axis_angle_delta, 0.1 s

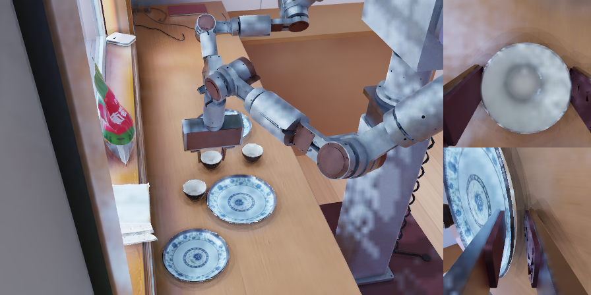R 428 -322 19, 0 74 -68, 4 -68 -73, 14. L 487 -75 36, 0 -34 -94, -100 0 0, 60. Camera 633 935 867, -14 -77 -62, -98 17 0

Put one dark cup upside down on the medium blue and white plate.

right position: 0.0 0.0 0.0; rotation: -0.85 0.41 -0.33 0.1; gripper: 1.8
left position: 0.0 0.0 0.0; rotation: 0.30 0.61 0.73 0.1; gripper: 4.0
